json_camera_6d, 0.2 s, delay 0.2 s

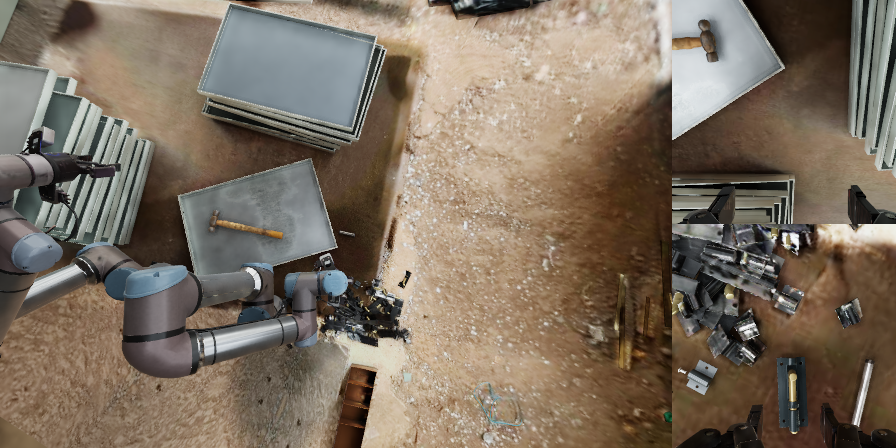R -3 221 1134, 0 13 99, -100 -10 1, 50. L -695 -185 832, 13 -31 94, -96 -29 4, 88. Camera 1211, 0 -13 -99
{"right": {"position": [-0.003, 0.221, 1.134], "rotation": [-0.099, 0.986, -0.132, -0.995, -0.098, 0.014], "gripper": 0.050}, "left": {"position": [-0.695, -0.185, 0.832], "rotation": [-0.264, 0.905, 0.333, -0.956, -0.292, 0.036], "gripper": 0.088}}

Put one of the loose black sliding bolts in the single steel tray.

{"right": {"position": [-0.006, 0.240, 1.153], "rotation": [-0.054, 0.990, -0.132, -0.999, -0.054, 0.009], "gripper": 0.030}, "left": {"position": [-0.695, -0.185, 0.831], "rotation": [-0.264, 0.905, 0.333, -0.956, -0.292, 0.036], "gripper": 0.088}}
